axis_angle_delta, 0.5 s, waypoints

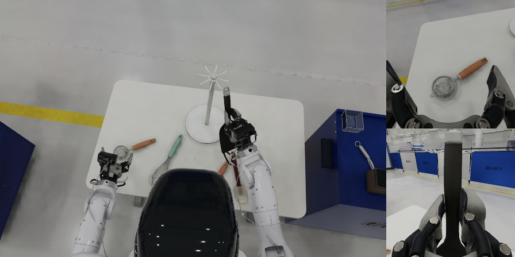R 578 -110 346, 83 46 31, 49 -87 1, 21. L 459 324 170, 98 -9 -18, -11 -98 -14, 115. Camera 78 -8 1292, 41 3 -91, 7 -100 0

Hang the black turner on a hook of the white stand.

right position: 2.4 1.6 -2.9; rotation: 0.50 -0.86 0.09 3.5; gripper: 0.0
